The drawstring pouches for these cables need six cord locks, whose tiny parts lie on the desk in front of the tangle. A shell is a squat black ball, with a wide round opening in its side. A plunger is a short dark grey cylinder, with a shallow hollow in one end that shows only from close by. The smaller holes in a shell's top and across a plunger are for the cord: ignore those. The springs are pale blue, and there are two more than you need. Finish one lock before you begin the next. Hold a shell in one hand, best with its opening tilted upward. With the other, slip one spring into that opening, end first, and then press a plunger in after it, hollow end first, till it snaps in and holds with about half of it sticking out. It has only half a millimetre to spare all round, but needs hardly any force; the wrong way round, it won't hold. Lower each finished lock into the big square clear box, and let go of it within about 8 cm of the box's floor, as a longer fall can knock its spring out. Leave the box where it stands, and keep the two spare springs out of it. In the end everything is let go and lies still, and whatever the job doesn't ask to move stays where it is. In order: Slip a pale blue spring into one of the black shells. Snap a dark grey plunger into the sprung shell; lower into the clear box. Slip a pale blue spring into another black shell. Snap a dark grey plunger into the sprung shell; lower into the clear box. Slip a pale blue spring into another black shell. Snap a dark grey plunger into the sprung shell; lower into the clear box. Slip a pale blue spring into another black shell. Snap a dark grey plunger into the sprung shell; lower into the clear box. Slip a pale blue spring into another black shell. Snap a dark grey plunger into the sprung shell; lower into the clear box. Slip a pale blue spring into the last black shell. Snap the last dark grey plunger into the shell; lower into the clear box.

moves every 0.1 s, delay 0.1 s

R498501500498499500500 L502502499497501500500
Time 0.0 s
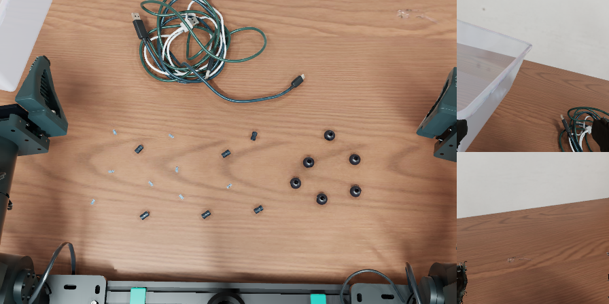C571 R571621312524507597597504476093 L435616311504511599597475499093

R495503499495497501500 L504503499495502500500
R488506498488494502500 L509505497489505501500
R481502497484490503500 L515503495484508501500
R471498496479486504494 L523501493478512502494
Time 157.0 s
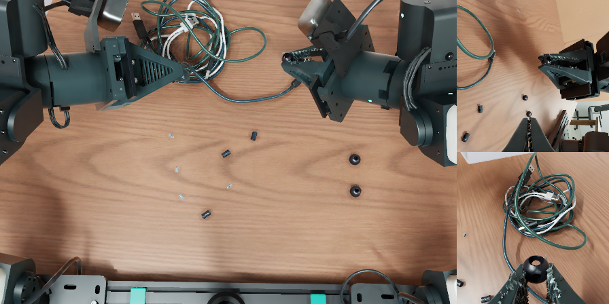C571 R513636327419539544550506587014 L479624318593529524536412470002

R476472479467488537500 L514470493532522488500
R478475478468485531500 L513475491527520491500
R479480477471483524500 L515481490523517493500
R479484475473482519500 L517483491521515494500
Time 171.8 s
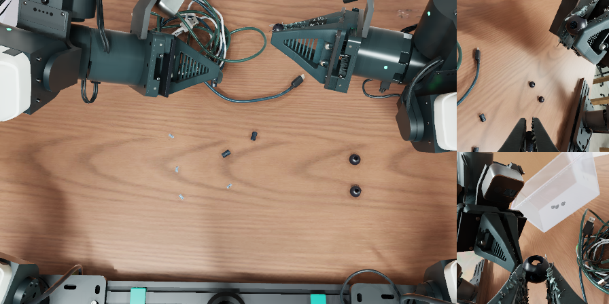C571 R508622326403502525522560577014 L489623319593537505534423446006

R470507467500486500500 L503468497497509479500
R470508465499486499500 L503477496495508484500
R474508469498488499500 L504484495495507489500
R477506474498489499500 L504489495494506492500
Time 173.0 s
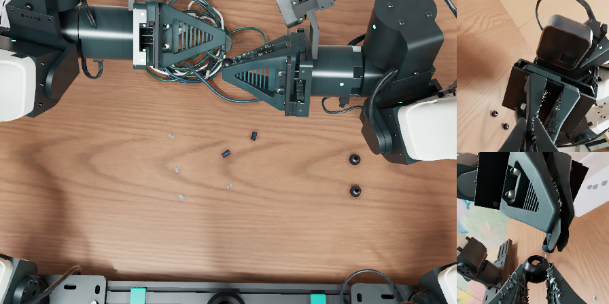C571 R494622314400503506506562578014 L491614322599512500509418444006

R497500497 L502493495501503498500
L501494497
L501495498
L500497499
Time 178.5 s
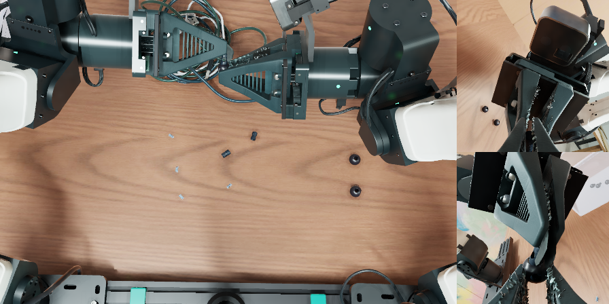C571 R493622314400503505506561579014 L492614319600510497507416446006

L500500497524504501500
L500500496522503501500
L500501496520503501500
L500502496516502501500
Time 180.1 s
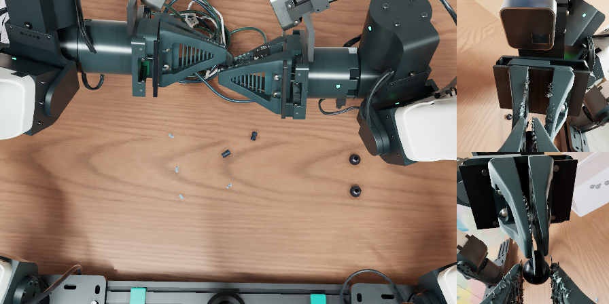C571 R493622314400503505506561579025 L491614317599511496504440420006

hold
R501503499 L500496502
R501505497 L499493504
R505508497 L496491506
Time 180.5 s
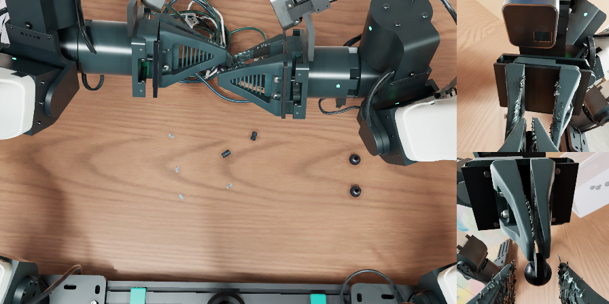C571 R493621314400502505505560580030 L491615317599512496504439421006

R510512496498501500500 L493486509
R518515501497504499500 L484482516505497498500
R525519506494507498500 L474480524506493498500
R526521507489510497500 L466482527505486501500
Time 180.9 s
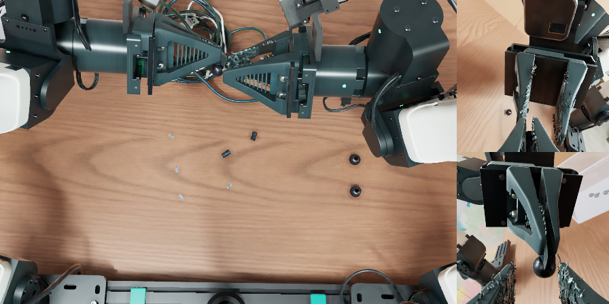C571 R495620315400501507506556583030 L489615318599513498506436424006

R523521504485511496500 L464483527506483504500
R523523499476514494505 L457483530507475511500
R524521498472518493505 L449486536506468517500
R525522497469521491500 L442486540507463524500
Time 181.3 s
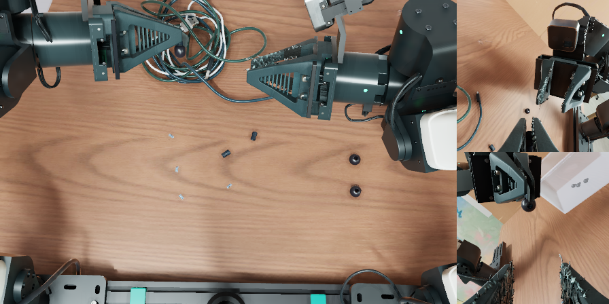C571 R502625315402507516516569571033 L477614324597520516525433431006

R526525497467523490500 L438487542507461528500
R526527495467524488500 L434489540506461532500
R526529494467524486500 L430491538503460534500
R528530492467525483500 L423491537500461536500
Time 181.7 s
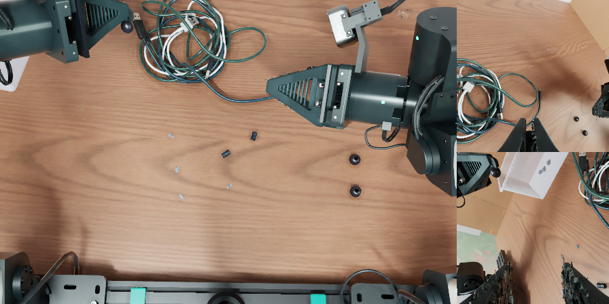C571 R509630312408526530535586536034 L462613331576545546565444448006

R529530493468526481500 L417490536497461537500
R530526496470527478500 L408490536495462536500
R531523497471527476500 L403493535491463535500
R533525493472526473500 L400498532487465529500
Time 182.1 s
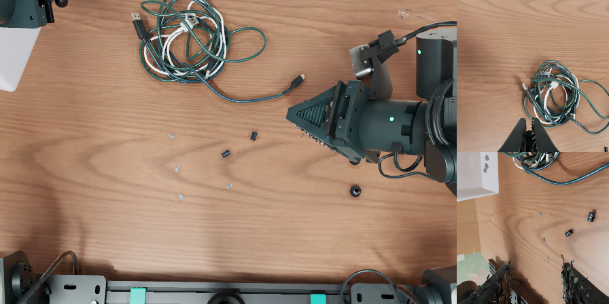C571 R517638305423555533555583489034 L443612339537570562593469479006

R534527490472525471500 L401497531486468525500
R535528488474525468500 L402497530487472517500
R537529487475524466500 L405498529487475511500
R537532486478522466500 L410504527487478505500
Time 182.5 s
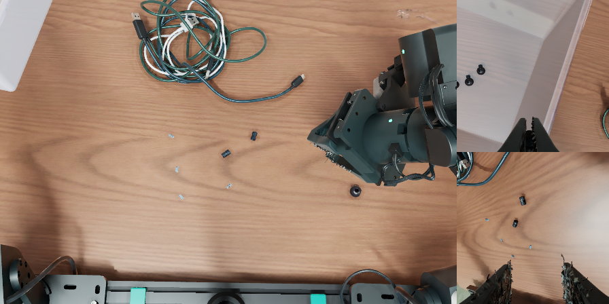C571 R525644298449583524568556453034 L417615350503586552599489513006

R537532486481520466500 L415508527488480502500
R534531486484517469500 L427516524489483500500
R532531487487515471500 L437522522489485499500
R527530490490512476500 L456532518490490498500
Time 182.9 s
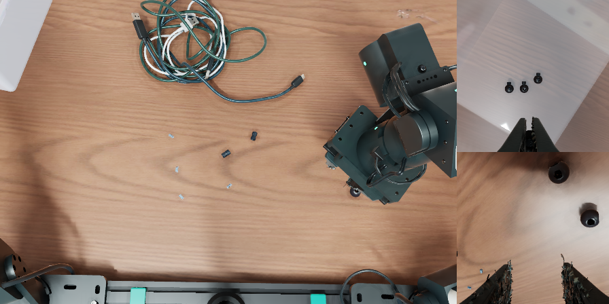C571 R532653293478597510570523433034 L393620359495594535594493533006

R523529491492509480500 L469539516491492498500
R519524491494506485500 L480547512491495498500
R515520492496504489500 L483552511491495498500
R513516490496502492500 L485549509493495498500
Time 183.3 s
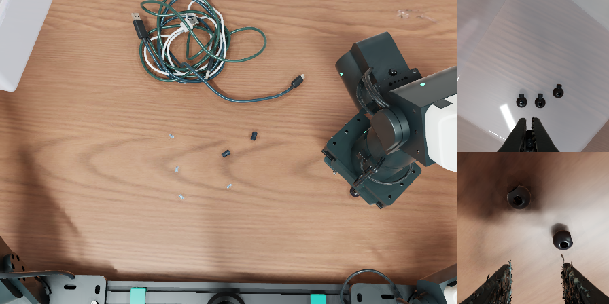C571 R536659292492600505567509426034 L386635364498598522593494537006

R513514488495501493500 L485545509494496499500
R512513487495501494500 L485534509497496501500
R512512487495501494500 L485527509499496502500
R511512487495501494500 L486517508500496502500
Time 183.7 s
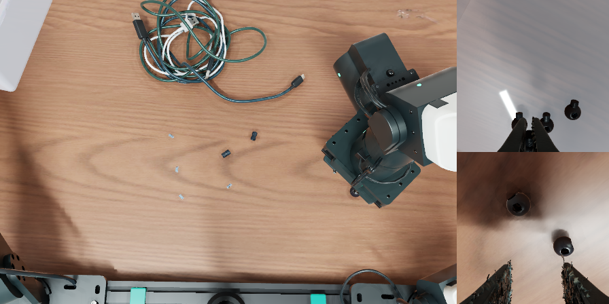C571 R536660293494600506567509426034 L385650365501599513592494538006

R511512488495501494500 L487513506500496502500
R509509491497500495500 L487507506501496502500
R506505495498500497500 L488503506501496503500
R503502498 L487501506502496503500
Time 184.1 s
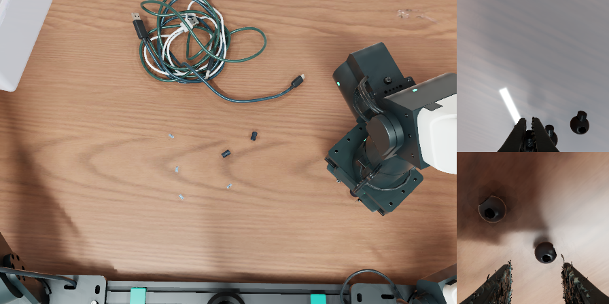C571 R539662290498600502566503425034 L385654366502599511592494538006

L487501506502496503500
L488502505502496503500
L488502505501496502500
L490502502501496502500
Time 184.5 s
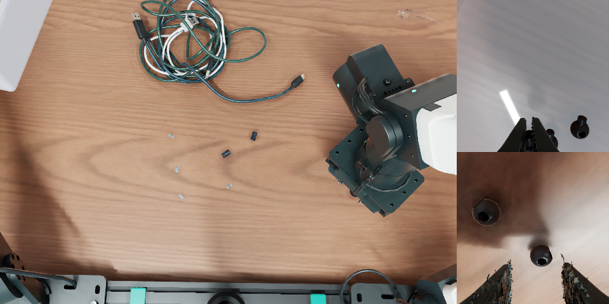C571 R539663290499600502566502425034 L384654367501599513592494538006

L492502500500497501500
L496501499
hold
hold
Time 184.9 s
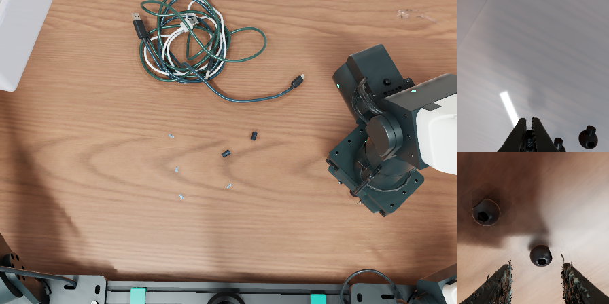C571 R539663290499600502566502425034 L382655367499599513591495541006

hold
hold
hold
hold
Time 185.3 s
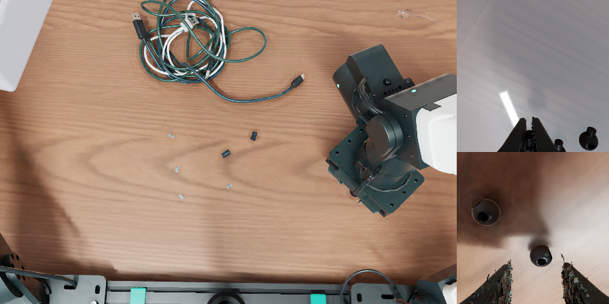C571 R539663290499600502566502425034 L382655367499599513591495541006

hold
R500500499500503500500 L501500499500500500523
R500500499500505500500 L501500500500500500523
R500500499500513500500 L501500500500500500513
R500500499500519500500
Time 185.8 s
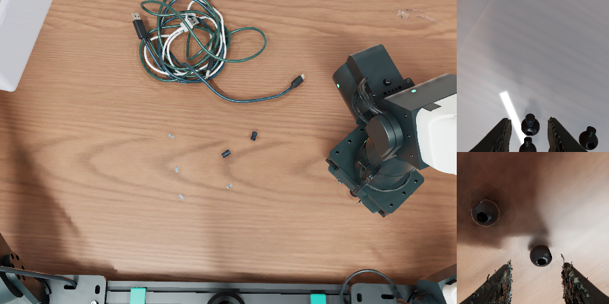C571 R539663290499600502564502424034 L382654367499599513591495541027

R501500499500528500500 L501495499
R501500499501535500500 L501490499501500501500
R501499500501538500500 L501474498503500502500
R501498501501538500500 L502459496506500503500
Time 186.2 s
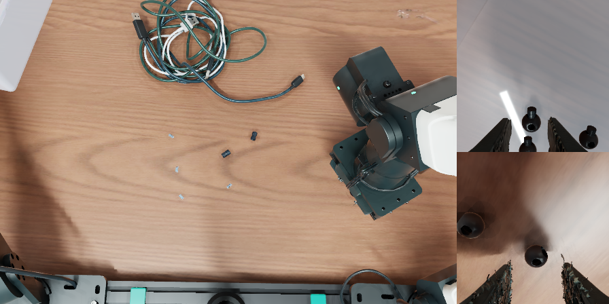C571 R539663289500600500543500410034 L382655367499599513591495541027

R500497502502534500500 L502436495510500505500
R500497502502531500500 L503418493513500506500
R500497502503526500500 L504416491514500507500
R501497502503522500500 L505425488513501507500
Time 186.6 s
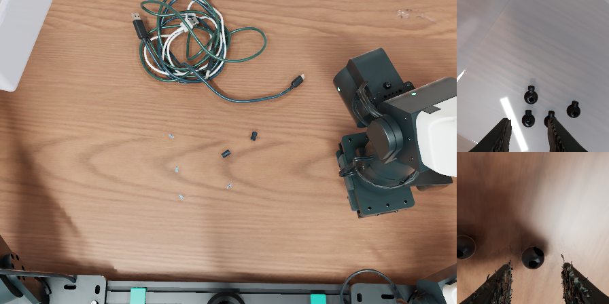C571 R539663289501600500513500401034 L383639366496598520591495541027

R501498502503517500500 L513441475508504504500
R500498503502512500500 L519450465503508503500
R500498503502508500500 L528457451498515501500
R500497503503505500500 L534460444495521501500
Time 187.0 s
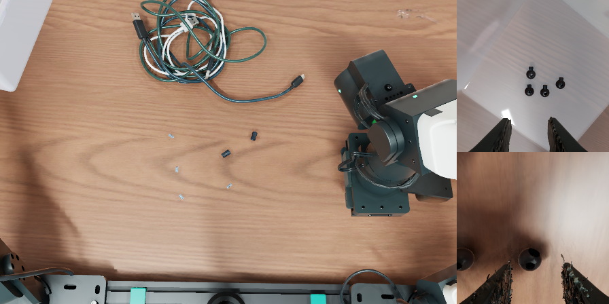C571 R539663289501600499497499400034 L386621358493596527592496538027

R500497503503503500500 L540470444494522499500
R500497503503502500500 L544479448494521497500
R500497503 L556493455494514494500
R500498503 L568503459494508492500
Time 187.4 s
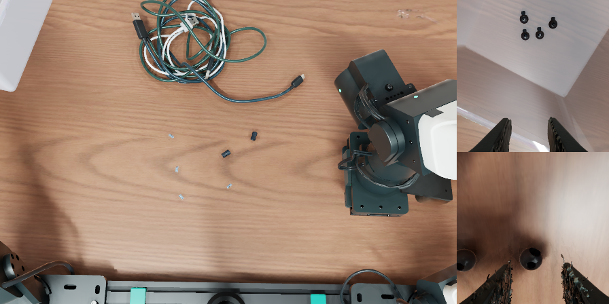C571 R539663289501600500494500400034 L396612339497598518597498523027

L577511466495498490500
L579515470496489490500
L578520474496481491500
L577523477496475492500
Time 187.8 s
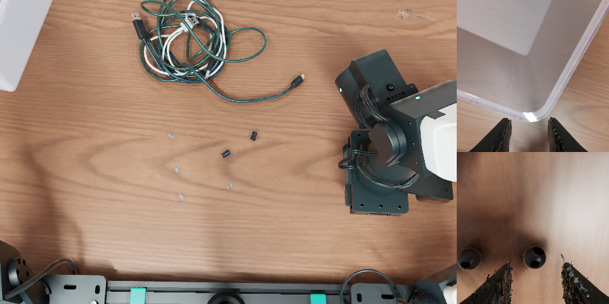C571 R539663290501600502493502400034 L419617328504600508598494521027

L572525481497471494500
L569526481497468495500
L566527481497466496500
L564528480497465497500
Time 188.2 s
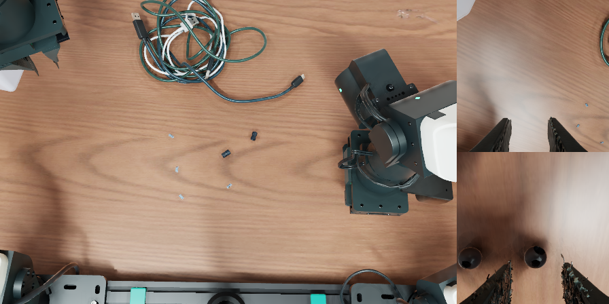C571 R539663290501600502493502400034 L443626323506600504591493541027

L561533480497465498500
L558539480495465499500
L549546480494467501500
L541549481494469502500
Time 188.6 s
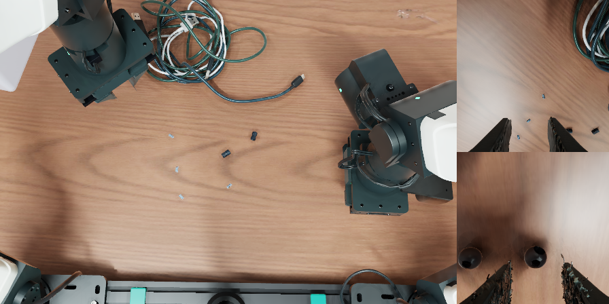C571 R539663290501600502493502400034 L464636318507600505577492564027

L527547484495475502500
L516545487496479503500
L505539489497485503500
L499533491497490502500
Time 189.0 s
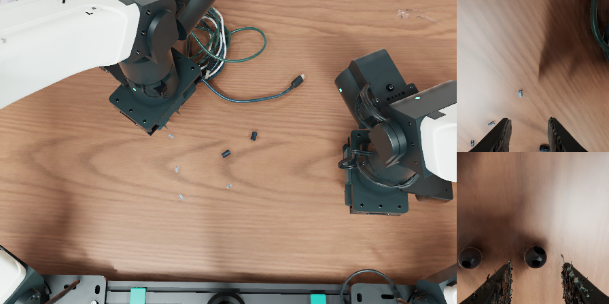C571 R539663290501600502493502400034 L475651316505600503560495580027

L495524492498495502500
L495517492498498502500
L495511492
L496508493
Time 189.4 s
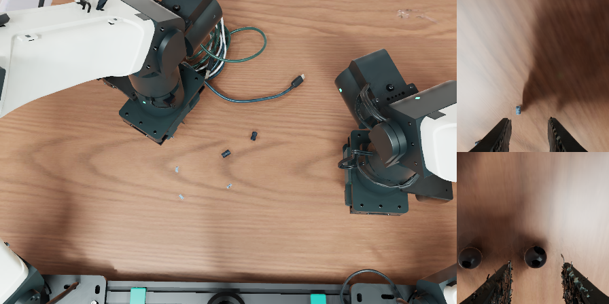C571 R539663290501600502493502400034 L475658315504600502555496583027

L496506493
L496506493
L496506493
L496506493
L497504494
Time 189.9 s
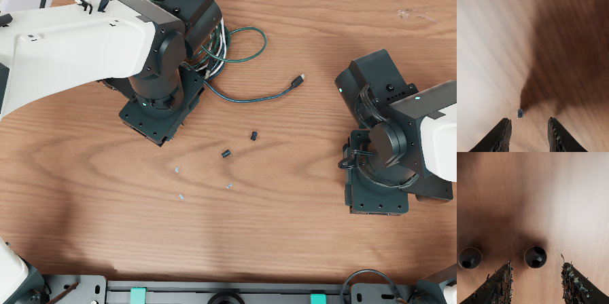C571 R539663290501600502493502400034 L475659315504600502555497583027

L498502497
hold
hold
hold
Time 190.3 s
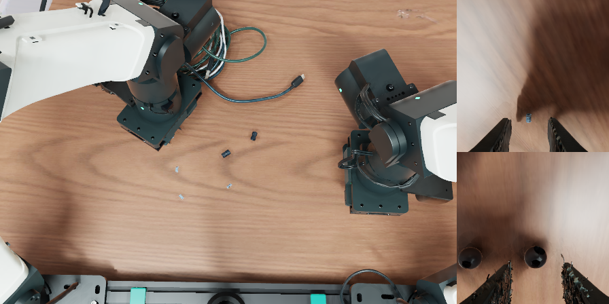C571 R539663290501600502493502400034 L474659314503600501555498583027

R500504500 L499501500501499500494
R500507500 L499503500501499500494
R501509499 L498503500500498500495
R502510498498499500500 L499503500
R502511497497499499500 L499504500
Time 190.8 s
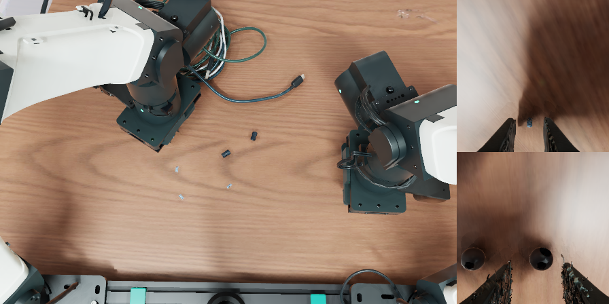C571 R539664291500600504493504400034 L473660314503600502554497584021

R502510497497499499500 L499506500
R502509497497499499500 L499507499
R502508497 L499506499
R502506497 L499504499
